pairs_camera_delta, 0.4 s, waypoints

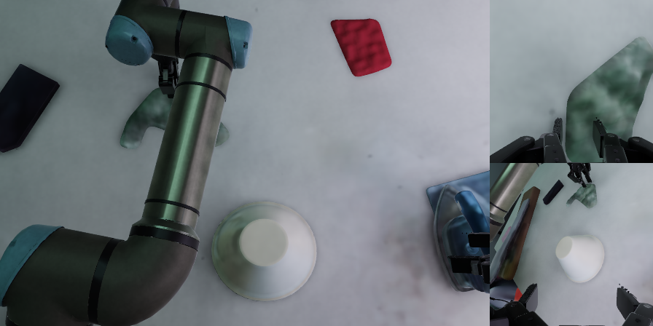R 318 130 794, -79 7 61, 58 -26 77, 87. L -151 -161 1133, 1 53 85, 2 85 -53, 37. Camera 1074, 0 -26 -96

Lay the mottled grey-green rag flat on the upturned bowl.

R: position x=+0 y=+0 z=+0 grip=+1 | L: position x=+0 y=+1 z=+3 rotation rx=+0.1 ry=+0.2 rz=+0.0 grip=-1
